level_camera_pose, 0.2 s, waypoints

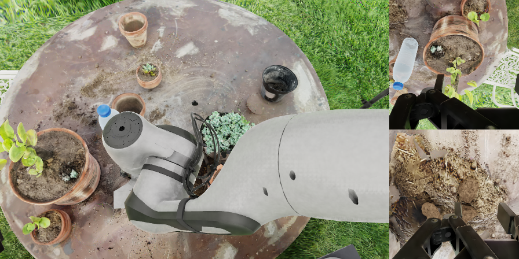R -118 734 184, 0 100 1, -100 0 -4, 52. L -354 452 5, -16 88 45, -93 2 -36, 89. Camera 841, 0 91 42, 100 0 0
R470683296500600501400500496052 L411613251484588545407502464089

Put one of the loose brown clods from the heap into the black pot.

R473682294500600500400500497052
